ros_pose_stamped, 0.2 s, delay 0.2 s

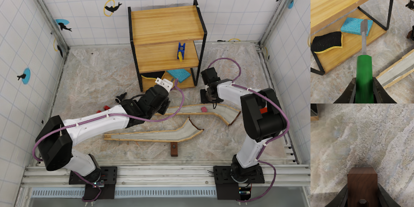R 363 -225 31, 37 -7 -93, 1 -100 8, 30. L 292 4 184, 73 -33 -60, -50 -86 -13, 18. Camera -179 5 951, 49 3 -87, 0 -100 -4
right_pose: {position: {x: 0.3628, y: -0.2252, z: 0.0308}, orientation: {x: 0.981, y: 0.012, z: 0.188, w: 0.040}}
right_gripper: {position: 0.0299}
left_pose: {position: {x: 0.2917, y: 0.0039, z: 0.1842}, orientation: {x: 0.856, y: -0.259, z: 0.444, w: 0.059}}
left_gripper: {position: 0.0178}

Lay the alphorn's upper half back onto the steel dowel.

right_gripper: {position: 0.0161}
left_pose: {position: {x: 0.3109, y: 0.0188, z: 0.2127}, orientation: {x: 0.830, y: -0.054, z: 0.554, w: 0.030}}
left_gripper: {position: 0.0043}
